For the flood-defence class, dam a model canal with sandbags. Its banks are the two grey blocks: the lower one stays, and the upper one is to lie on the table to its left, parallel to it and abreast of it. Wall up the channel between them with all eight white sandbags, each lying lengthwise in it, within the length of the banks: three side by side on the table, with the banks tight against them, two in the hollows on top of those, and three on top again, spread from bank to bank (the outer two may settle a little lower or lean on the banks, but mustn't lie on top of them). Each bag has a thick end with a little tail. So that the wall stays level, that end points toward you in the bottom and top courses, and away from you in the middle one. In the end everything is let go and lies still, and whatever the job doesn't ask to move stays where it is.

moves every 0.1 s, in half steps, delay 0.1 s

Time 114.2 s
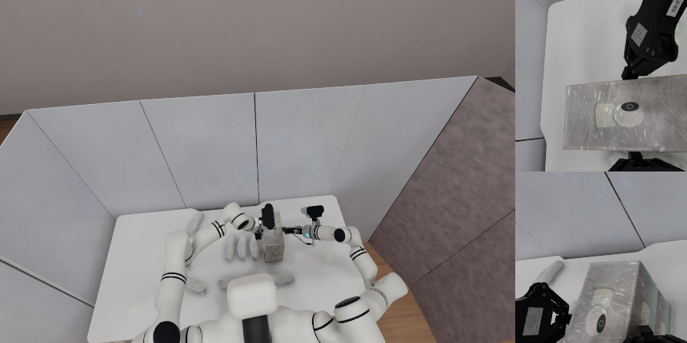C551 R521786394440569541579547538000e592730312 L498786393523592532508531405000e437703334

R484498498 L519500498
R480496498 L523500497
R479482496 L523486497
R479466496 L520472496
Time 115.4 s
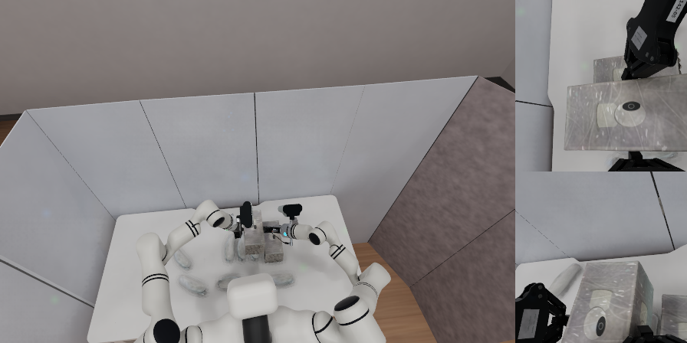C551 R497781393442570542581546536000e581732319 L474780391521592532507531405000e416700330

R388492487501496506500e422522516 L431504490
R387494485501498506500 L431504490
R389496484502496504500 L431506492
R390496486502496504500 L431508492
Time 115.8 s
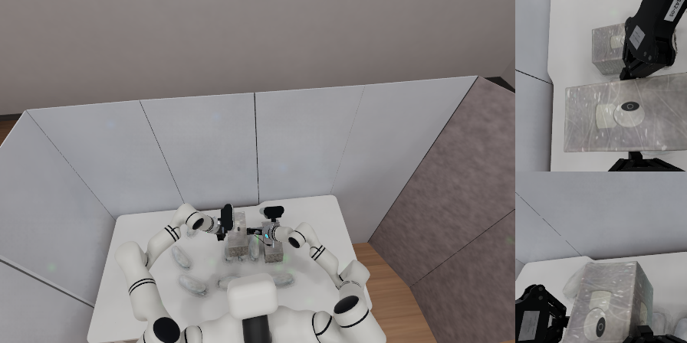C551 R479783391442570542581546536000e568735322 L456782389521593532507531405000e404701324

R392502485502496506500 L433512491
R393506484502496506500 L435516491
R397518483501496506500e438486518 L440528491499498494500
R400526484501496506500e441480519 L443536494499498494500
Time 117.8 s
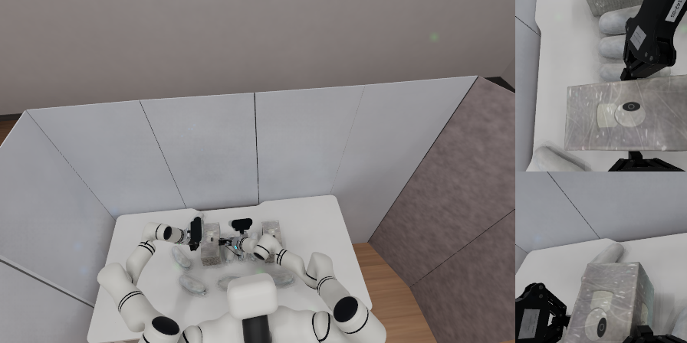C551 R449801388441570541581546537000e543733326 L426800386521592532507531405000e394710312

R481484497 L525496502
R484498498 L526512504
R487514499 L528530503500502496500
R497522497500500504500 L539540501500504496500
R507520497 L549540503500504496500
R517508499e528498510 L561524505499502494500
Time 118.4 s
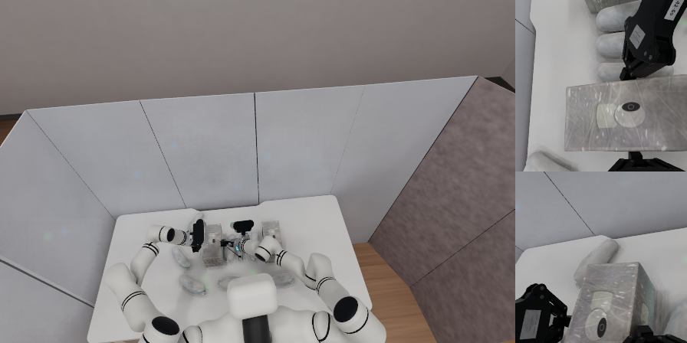C551 R451806389442570541581546537000e543733326 L428806387521592532507531405000e396713312

R526492504e541492515 L568508506499502494500
R529480512502498506500 L571496509502502495500
R527484508 L570496505
R523486508 L564496503502502495500
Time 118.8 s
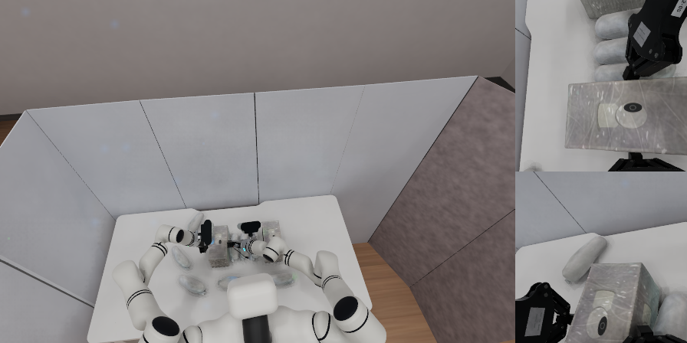C551 R459808389441570541581546537000e550732328 L436809388521593531508530405000e400715315

R520486507502498506500 L562496504502502495500
R517484504502498506500 L560496503502502495500
R513484505 L555494503502502495500
R503490503e514488512 L542500502502504495500
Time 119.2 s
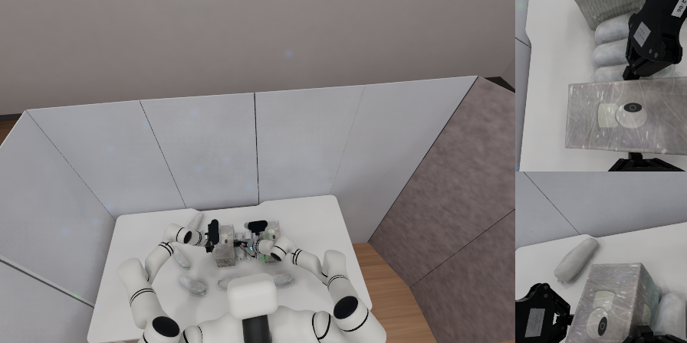C551 R466808390441570541580546538000e556732328 L442809388520592532509531405000e403716317

R494496502e503488512 L529504501500504496500
R497496503 L519504498499502494500
R503498503 L512502497499502494500
R514498503 L500500496
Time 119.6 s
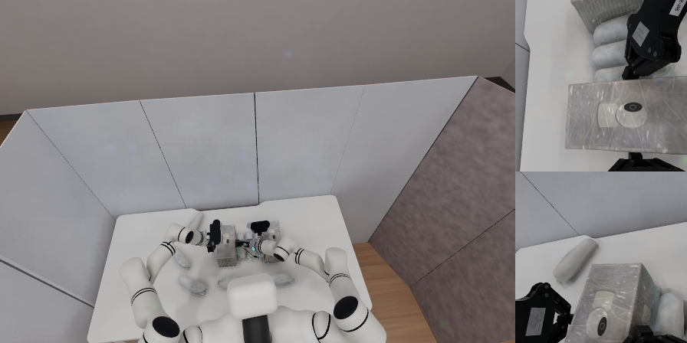C551 R467809390440568541579547538000e558731330 L443809389521592532507531405000e404716317

R526498504 L487500495
R522500506 L487500495
R511500506 L492502497
hold
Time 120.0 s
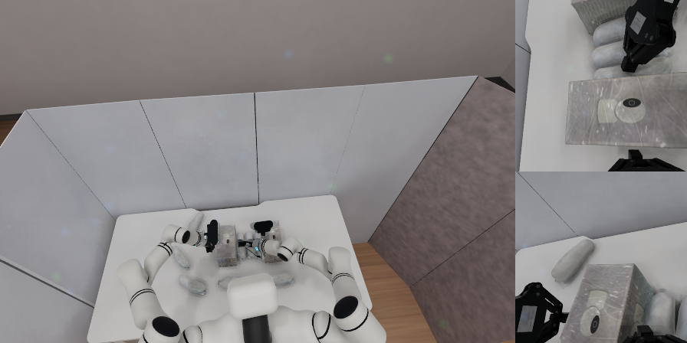C551 R470809390439568541579548538000e561730330 L442809388524592532508531405000e402716316

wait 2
R505470502 L499476498
R508440503 L499448498
R556436500496502491529 L470450469494510502523
R605448497490506482529 L443466437487522505523
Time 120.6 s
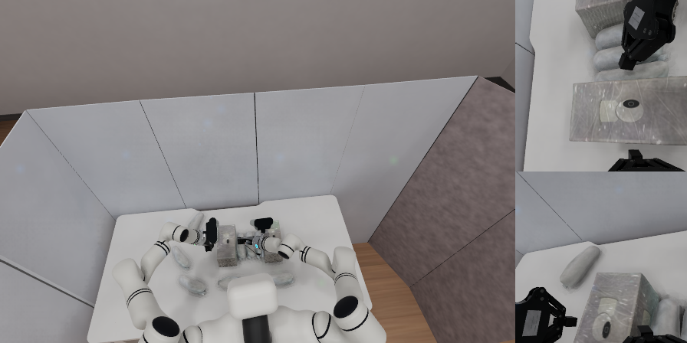C551 R471801389439568540579549538004e566728330 L442803386524592531506530405003e399713315

R636454503491508478540 L416488416480524509540
R640456501489508479537 L415496412479526507536
R640458501490510481526 L414504410478526505531
R642458503491512480511e573442487 L413508409479524502515
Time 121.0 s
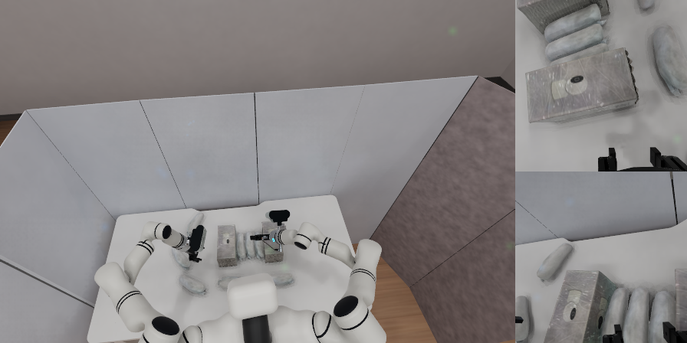C551 R495791388450579536586541530055e582718332 L427800370525596513485517403052e392708311

R643460500491512478500e566444483 L418508413479524502506
R641464494489510479500 L420510414479524502500
R639464495489510479500 L440508436485516500500
R641462499491512478500 L455506452488510498500
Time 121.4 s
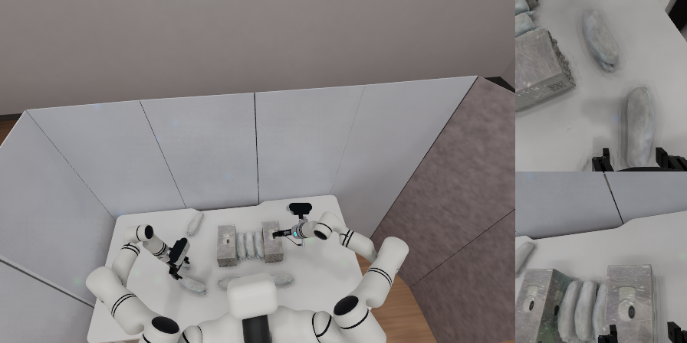C551 R522783386464588532593530521061e595705328 L411802352524597495465504406062e389706307

R638462498491512478500 L478502474493506499500
R637464496491512480500 L492502491
R610472497495510483500e528468473
R584480497496510486500e518482481
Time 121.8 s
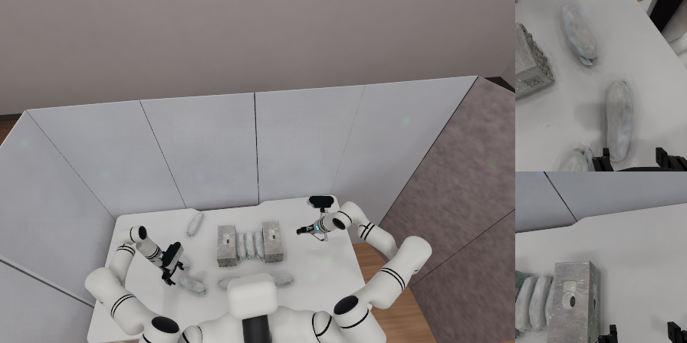C551 R548775386479594529598518513061e603694324 L407802348524596490463500407062e388706307

R542492495498504494500
R515496500
hold
hold
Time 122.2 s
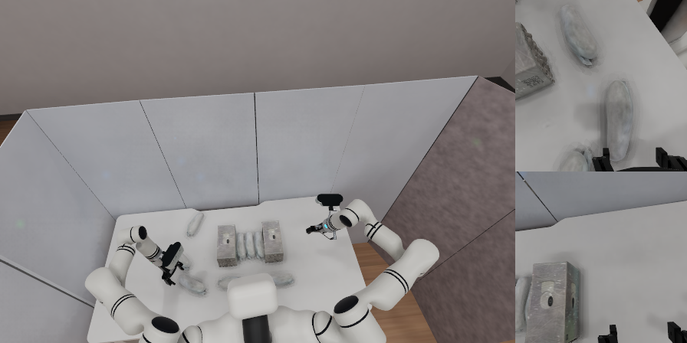C551 R555774385484595528599514510061e605692322 L407802348524596490462500407062e389707307

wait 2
L525518492
L551536483
L568556476
L565568474
L546564480
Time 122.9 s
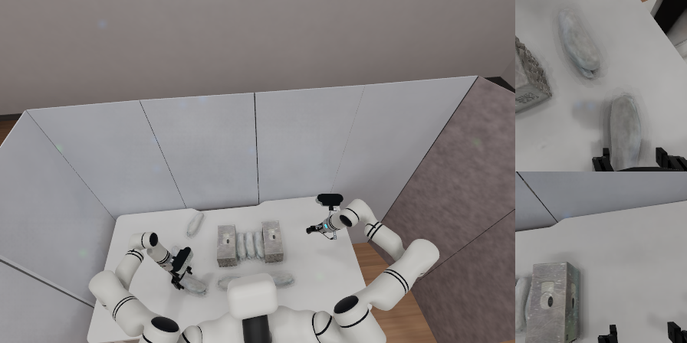C551 R555774385484595528599514510061e605692322 L417811345524597490463500407062e390711306

L528554488
L509528496500498500460
L503508497500498500460
L498502501502498499460
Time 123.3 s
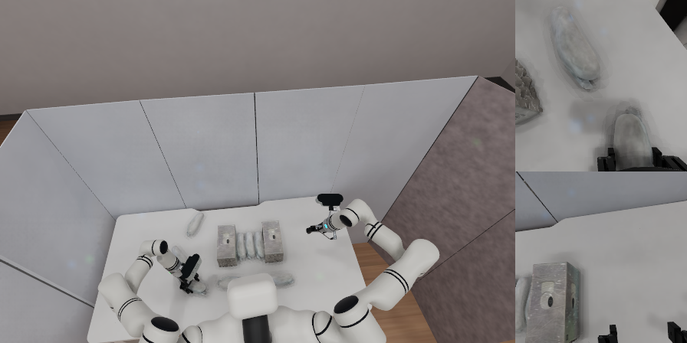C551 R555774385484595528599514510061e605692322 L422819343525596490462500407044e393717305

L498500501502500499463
L498500501500500500463
L496500502501500502463
hold
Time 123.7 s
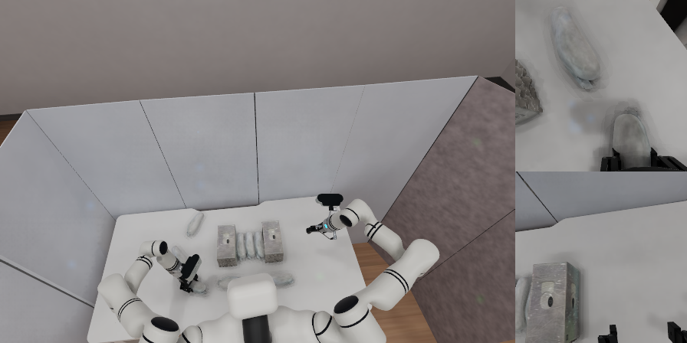C551 R555774385484595528599514510061e605692322 L422819342525596490462500407038e392717305

hold
hold
L499470503500496500490
L502440504
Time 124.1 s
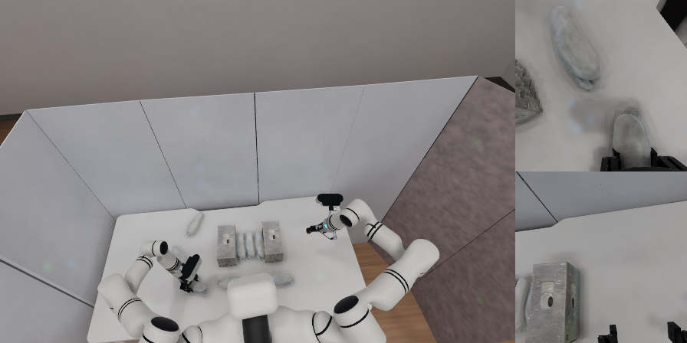C551 R555774385484595528599514510061e605692322 L422818343524596490463500407038e392716305

L521414524500476504490
L539404540498456510490
L554414555500452511490
L557432556501446513490
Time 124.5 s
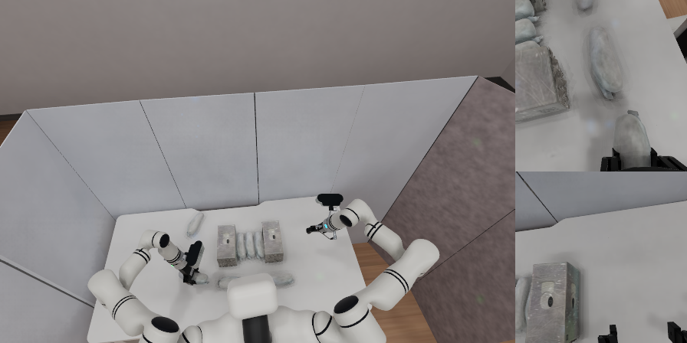C551 R555774385484595528599514510061e605692322 L428802348522597494488496401038e390708307

L561448557502446510490
L561456557503446507490
L565464555503444507490
L567468554505446507490
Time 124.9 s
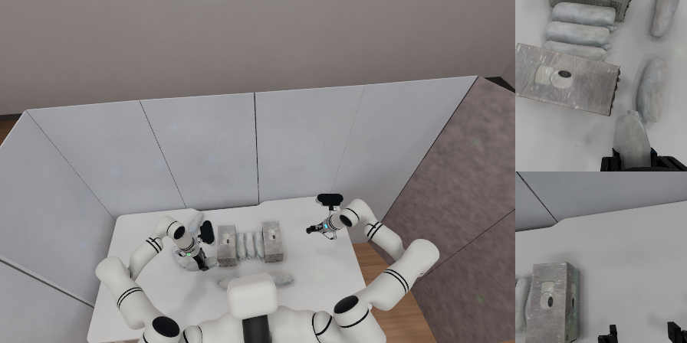C551 R555774385484595528599514510061e605692322 L439792359515599503534497406038e395704316

L568474554504446505490
L568480552503444503490
L566486552505444502490
L565490551507444501490
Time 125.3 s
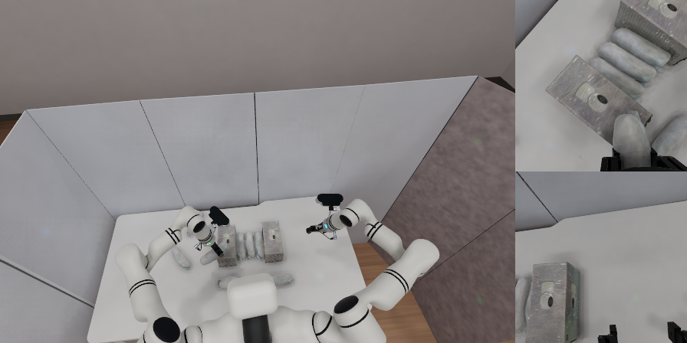C551 R555774385484595528599514510061e605692322 L452787371509599511572501431038e406703325

L565496551508444499490
L566500552508444499490
L566510552507442497490
L568518552509444496490
